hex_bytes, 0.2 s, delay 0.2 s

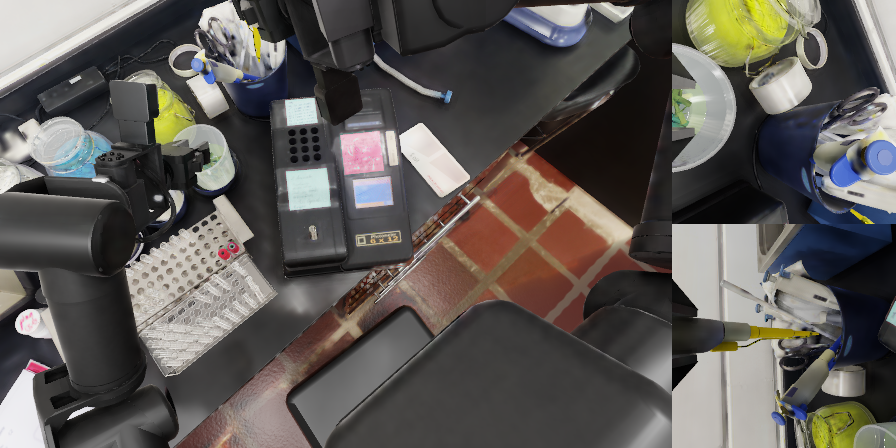R -102 341 420, -51 50 69, -81 -2 -59, 29. L -248 557 324, 8 70 71, 99 0 -11, 29. Camera 674, 0 95 32, 100 0 0

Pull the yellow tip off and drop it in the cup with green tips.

8067FE801800800800FFF7FF8007FD800800800B3D
